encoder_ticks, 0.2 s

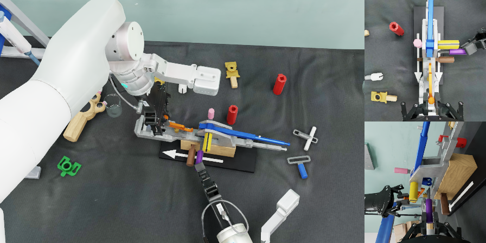R joints 16 25 -67 -90 115 -32 9, 469 31 78, 89 45 -7, 0 -16 -99, 11. L joints -95 18 123 -46 -51 11 -68, 558 114 130, -1 -29 -96, -100 9 -2, 11. Camera 141 45 955, 45 4 -89, 8 -100 0
2230,2328,1282,1027,3360,1681,2146,11,969,2249,3452,1530,1469,2170,1278,11

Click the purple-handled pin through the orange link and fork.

2229,2328,1282,1027,3359,1681,2145,0,976,2241,3451,1550,1464,2162,1269,0
